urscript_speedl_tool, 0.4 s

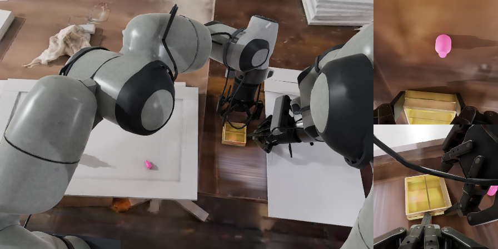R 245 850 410, -63 75 20, 29 -1 96, 0. L 198 857 454, -9 88 -46, 99 6 -9, 75. Camera 865, 4 88 47, 100 -4 0

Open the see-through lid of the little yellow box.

speedl(in_tool([0.032, -0.022, -0.041, 0.00, 0.00, 0.00]), a=5) # right
rq_move(254) # right
speedl(in_tool([0.000, 0.000, 0.000, 0.00, 0.00, 0.00]), a=5) # left
rq_move(70) # left
